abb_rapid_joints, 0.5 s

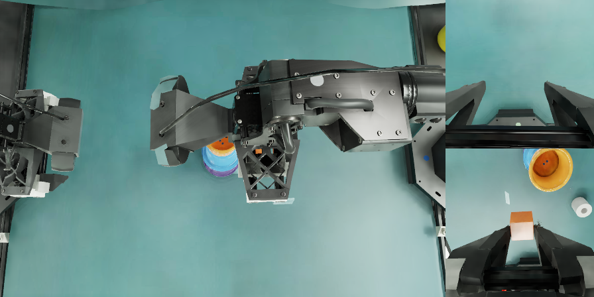R joints 3 14 -23 0 98 4, -25 -46 285, 0 -1 -100, 100 1 0, 24. L joints 0 -37 50 -1 58 3, -7 255 168, -1 -25 -97, -100 3 0, 66. Camera -133 4 790, 21 -1 -98, -1 -100 0
T_ROB_R: MoveAbsJ [2.8,13.9,-23.4,0.4,98.1,3.8], vmax, fine, tool0;
T_ROB_R: g_MoveTo 23.9;
T_ROB_L: MoveAbsJ [-0.1,-37.2,50.4,-1.1,58.1,2.5], vmax, fine, tool0;
T_ROB_L: g_MoveTo 65.5;

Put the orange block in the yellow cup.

T_ROB_R: MoveAbsJ [-1.2,22.1,-36.0,0.4,102.0,2.0], vmax, fine, tool0;
T_ROB_R: g_MoveTo 12.7;
T_ROB_L: g_MoveTo 66.0;
